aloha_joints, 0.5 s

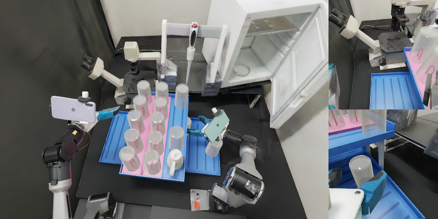R joints -29 79 -37 76 66 14, 351 -188 133, 66 60 -45, 69 -73 4, 93. L joints 12 52 -71 -17 50 154, 356 246 337, 87 -20 -44, -22 -98 0, 116. Camera -124 -20 993, 56 -1 -83, -4 -100 -1
[0.204, 0.915, -1.237, -0.296, 0.873, 2.684, 0.99, -0.506, 1.381, -0.639, 1.321, 1.144, 0.249, 0.80]

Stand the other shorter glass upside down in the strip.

[0.204, 0.915, -1.237, -0.296, 0.873, 2.684, 1.00, -0.325, 1.591, -0.629, 1.559, 1.107, 0.023, 0.77]
